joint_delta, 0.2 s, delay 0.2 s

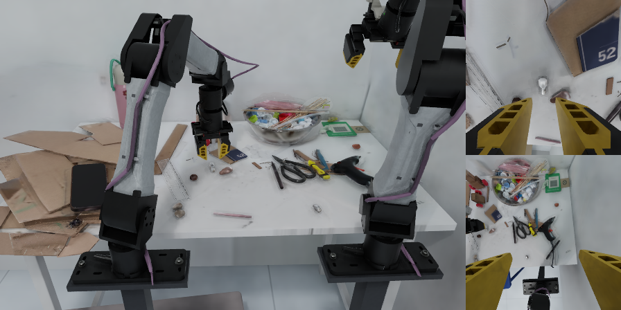R joints -13 76 99 -84 -6 -10, 271 -277 320, 47 0 -88, -2 -100 -1, 94. L joints -22 119 90 -60 0 -32, 364 84 49, 1 0 -100, 17 -99 1, 33. Camera -477 65 509, 88 -4 -48, -4 -100 0

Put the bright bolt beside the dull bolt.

L503515514496503501501
